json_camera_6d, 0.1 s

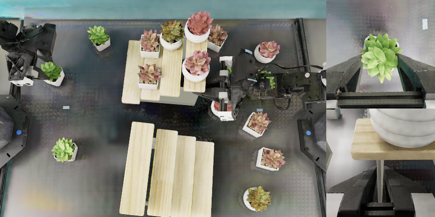R 84 -49 735, -93 3 37, 8 -95 29, 7. L -315 -108 795, 30 33 90, -8 95 -32, 42. Camera 811, 2 -29 -96
{"right": {"position": [0.084, -0.049, 0.735], "rotation": [-0.362, -0.298, -0.883, 0.080, -0.954, 0.288], "gripper": 0.007}, "left": {"position": [-0.315, -0.108, 0.795], "rotation": [0.950, -0.021, -0.310, -0.082, 0.945, -0.316], "gripper": 0.042}}

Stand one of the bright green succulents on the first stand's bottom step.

{"right": {"position": [0.084, -0.049, 0.735], "rotation": [-0.362, -0.298, -0.883, 0.080, -0.954, 0.289], "gripper": 0.000}, "left": {"position": [-0.312, -0.123, 0.759], "rotation": [0.948, -0.011, -0.320, -0.089, 0.950, -0.299], "gripper": 0.000}}
